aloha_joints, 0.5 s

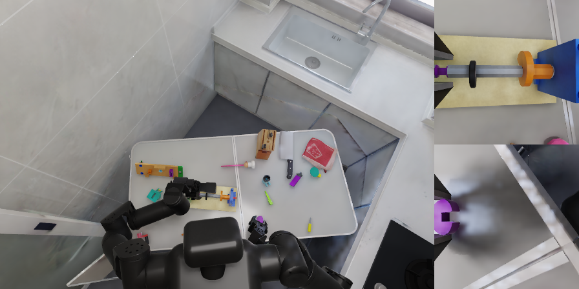R joints 39 -41 32 -124 117 5 66, 145 -243 16, 41 -28 -87, 56 83 0, 40. L joints -32 37 -70 -124 -34 64 -77, 297 59 109, -4 -23 -97, -99 17 0, 26. Camera 76 -20 1373, 35 -2 -93, -8 -100 0
[-0.555, 0.653, -1.220, -2.162, -0.587, 1.123, -1.337, 0.24, 0.675, -0.714, 0.556, -2.163, 2.034, 0.092, 1.157, 0.37]

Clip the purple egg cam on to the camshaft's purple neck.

[-0.582, 0.739, -1.200, -2.224, -0.541, 0.916, -1.338, 0.24, 0.706, -0.753, 0.556, -2.198, 2.061, 0.107, 1.120, 0.27]
